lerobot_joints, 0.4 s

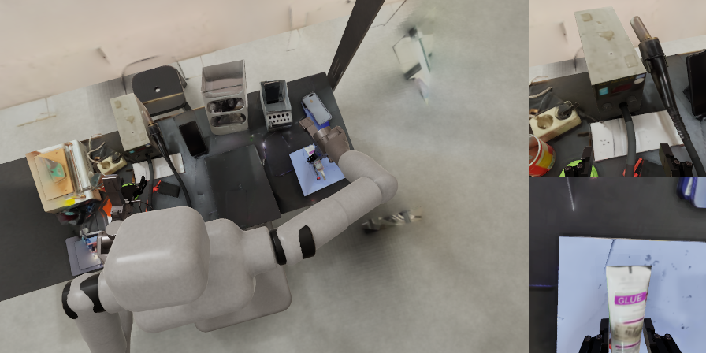R joints 45 67 -93 -71 77 41 5, 305 -470 70, 0 1 -100, 21 -98 -1, 35. L joints 37 15 2 -122 -9 30 1, 362 238 223, 81 -11 -58, -14 -99 -1, 70. Camera 1 -172 1449, 20 -5 -98, -25 -97 0
{"right_j1.pos": 45.2, "right_j2.pos": 66.7, "right_j3.pos": -92.8, "right_j4.pos": -71.4, "right_j5.pos": 76.8, "right_j6.pos": 41.1, "right_j7.pos": 5.1, "right_grip.pos": 50, "left_j1.pos": 36.6, "left_j2.pos": 14.9, "left_j3.pos": 2.3, "left_j4.pos": -121.6, "left_j5.pos": -9.3, "left_j6.pos": 29.8, "left_j7.pos": 1.1, "left_grip.pos": 100}

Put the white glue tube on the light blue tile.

{"right_j1.pos": 44.9, "right_j2.pos": 64.3, "right_j3.pos": -94.6, "right_j4.pos": -58.9, "right_j5.pos": 72.9, "right_j6.pos": 37.0, "right_j7.pos": 14.7, "right_grip.pos": 28, "left_j1.pos": 36.6, "left_j2.pos": 14.9, "left_j3.pos": 2.3, "left_j4.pos": -121.6, "left_j5.pos": -9.3, "left_j6.pos": 29.8, "left_j7.pos": 1.1, "left_grip.pos": 100}
